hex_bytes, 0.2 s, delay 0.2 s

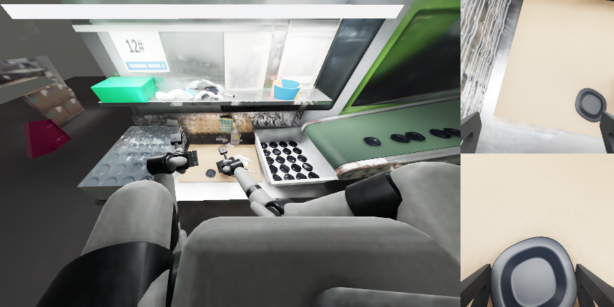R -43 644 527, -29 71 64, 91 -1 42, 62. L -217 459 403, -13 71 69, 98 -1 19, 90. Base. Camera 664, 0 72 69, 100 0 0

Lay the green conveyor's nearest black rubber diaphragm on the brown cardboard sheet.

8197F981A7FE8227FD5EE80080080080080080001E800800800
